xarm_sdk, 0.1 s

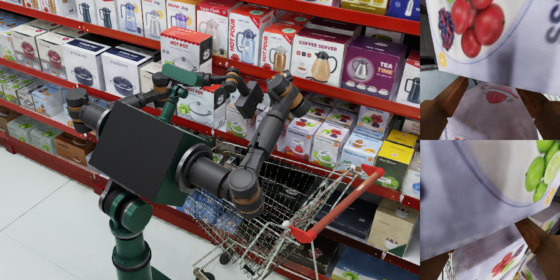R 796 -143 153, 50 -3 -87, 86 9 49, 50. L 785 -11 153, 48 -19 -86, -88 -10 -47, 51. Base. Head 0 30. Camera -731 -982 1237, 64 53 -56, 64 -77 0
right.set_servo_cartesian([795.9, -143.0, 153.3, 150.3, 4.0, 93.6])
right.set_gripper_position(590)
left.set_servo_cartesian([785.5, -10.8, 153.5, -151.3, -12.2, -90.2])
left.set_gripper_position(603)
base.move(0.0, 0.0, 0.0)
head.move(0.0, 29.9)

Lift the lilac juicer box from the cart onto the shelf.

right.set_servo_cartesian([795.1, -140.3, 148.5, 150.7, 3.6, 93.6])
right.set_gripper_position(592)
left.set_servo_cartesian([784.3, -12.0, 149.5, -151.8, -12.2, -90.1])
left.set_gripper_position(585)
base.move(0.0, 0.0, -0.1)
